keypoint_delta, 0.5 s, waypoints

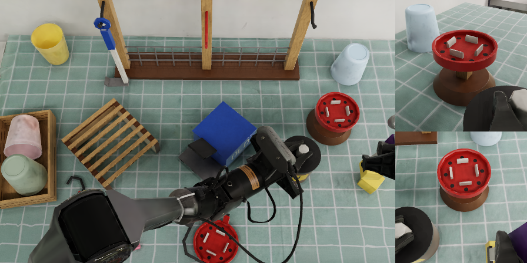R 325 659 265, 6 75 66, 100 -2 -7, 30. L 194 765 304, 83 26 50, 52 0 -85, 21. Camera 862, -2 91 41, 100 2 0

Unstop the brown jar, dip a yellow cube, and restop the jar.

R449481520470498489454498511 L460440489494500513506500491
